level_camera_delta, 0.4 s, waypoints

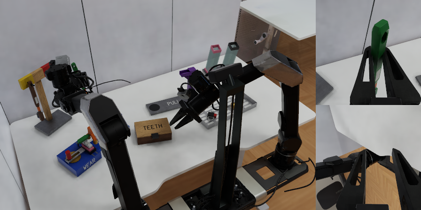R 51 792 828, -75 61 -27, 56 79 24, 33. L -304 653 957, -1 18 98, 98 -18 4, 15. Camera 922, -1 65 76, 100 1 0

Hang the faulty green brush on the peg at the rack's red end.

R500500500500500500501 L454530545515490506485
